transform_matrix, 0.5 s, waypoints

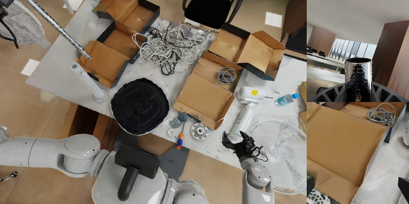R 363 -413 221, 77 32 -56, 38 -92 0, 89. L 411 545 775, 90 -37 22, -43 -84 35, 22. Camera 100 -35 1120, 29 12 -95, 37 -93 0
right matrix: 0.519 0.381 0.765 0.363 0.213 -0.925 0.316 -0.413 0.828 -0.001 -0.561 0.221; gripper: 0.089
left matrix: -0.054 -0.426 0.903 0.411 0.405 -0.836 -0.370 0.545 0.913 0.346 0.217 0.775; gripper: 0.022

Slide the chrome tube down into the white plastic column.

left matrix: -0.058 -0.426 0.903 0.401 0.405 -0.837 -0.369 0.567 0.913 0.344 0.221 0.776; gripper: 0.000
